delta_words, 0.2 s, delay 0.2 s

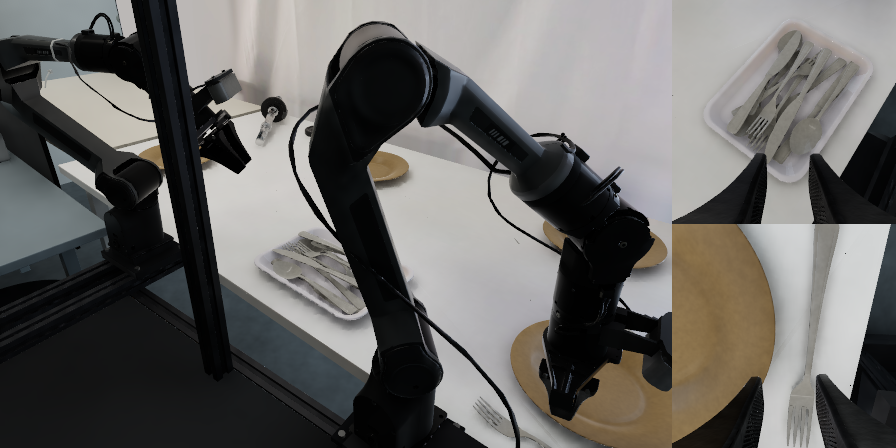R 262 428 358, 8 100 -5, -55 0 -84, 31. L -165 291 734, 67 74 -9, -13 0 -99, 25. Camera 510, 0 49 87, 100 0 0

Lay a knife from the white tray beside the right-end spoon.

R right 17 up 7 away 67 tipnear 2 ccw 31 tipleft 2 open 1 L right 0 close 1
